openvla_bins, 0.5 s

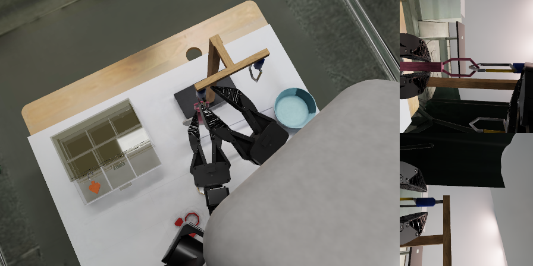R 18 -65 669, -77 -62 -16, 60 -78 14, 34. L 5 -40 828, -15 -97 18, 99 -15 3, 17. Camera 1023, 0 -18 -98

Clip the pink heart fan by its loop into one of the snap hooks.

143 142 130 128 128 128 94 129 128 128 126 128 122 39
